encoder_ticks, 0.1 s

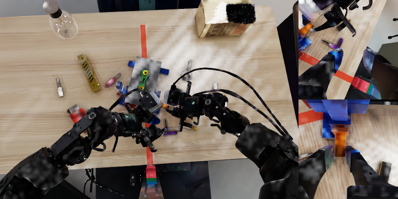R joints 34 33 -69 57 21 36 -3, 290 -75 24, 18 60 -78, 96 -28 1, 14. L joints -25 -33 54 101 -65 -11 54, 208 -41 148, 0 -74 -68, -79 -41 45, 31. Camera 154 1 750, 22 -2 -98, -5 -100 1
2436,2421,1258,2698,2289,2455,2009,14,1768,1670,2663,3201,1312,1926,2662,31

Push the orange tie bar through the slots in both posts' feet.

2436,2417,1258,2697,2288,2452,2008,0,1768,1670,2663,3201,1312,1926,2662,31
